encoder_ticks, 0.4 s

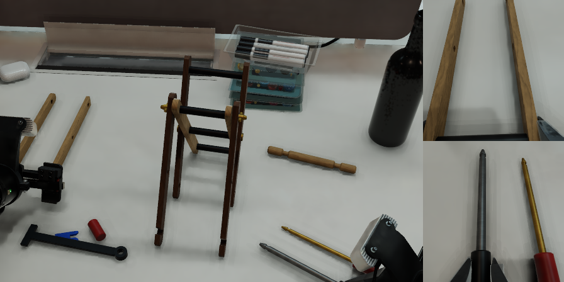R joints -7 99 38 1 -47 -53, 335 -207 19, 39 69 -61, 86 -51 -2, 16. L joints -2 117 53 34 0 1, 507 294 20, 84 -2 -54, -3 -100 0, 80. Camera -28 -56 625, 72 7 -69, 10 -100 0
1969,3178,2484,2056,1513,1444,16,2027,3382,2647,2431,2050,2061,80

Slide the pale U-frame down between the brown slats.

1969,3102,2520,1952,1513,1442,0,2028,3310,2666,2346,2049,2062,38
